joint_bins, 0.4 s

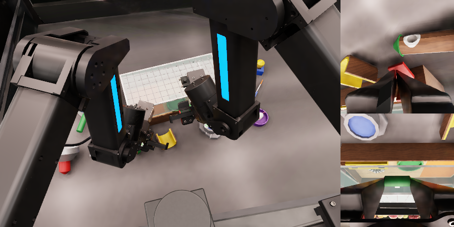R joints 27 155 49 54 15 20, 364 -113 102, 64 3 -77, -5 100 0, 38. L joints -31 166 62 47 0 2, 343 40 30, 46 -28 -84, 53 85 0, 0. Camera 32 38 713, 47 -11 -88, -24 -97 0

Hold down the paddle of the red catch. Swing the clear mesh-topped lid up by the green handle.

126 118 126 120 127 127 0 128 128 128 128 128 128 0
